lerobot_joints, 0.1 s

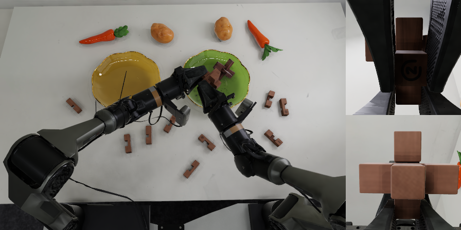R joints 41 82 -22 16 -57 80, 317 -86 243, 88 47 2, 3 0 -100, 17. L joints -36 106 -57 36 -49 64, 358 -83 243, 47 -88 -1, 0 1 -100, 18. Camera 0 0 850, 37 -1 -93, -2 -100 0
{"right_j1.pos": 40.9, "right_j2.pos": 81.6, "right_j3.pos": -22.3, "right_j4.pos": 16.2, "right_j5.pos": -57.2, "right_j6.pos": 80.4, "right_grip.pos": 17, "left_j1.pos": -35.7, "left_j2.pos": 105.6, "left_j3.pos": -57.3, "left_j4.pos": 36.2, "left_j5.pos": -49.1, "left_j6.pos": 64.3, "left_grip.pos": 18}

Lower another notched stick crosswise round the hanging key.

{"right_j1.pos": 40.9, "right_j2.pos": 81.7, "right_j3.pos": -22.3, "right_j4.pos": 16.4, "right_j5.pos": -56.1, "right_j6.pos": 80.3, "right_grip.pos": 3, "left_j1.pos": -35.4, "left_j2.pos": 105.7, "left_j3.pos": -57.2, "left_j4.pos": 35.8, "left_j5.pos": -49.6, "left_j6.pos": 64.5, "left_grip.pos": 2}
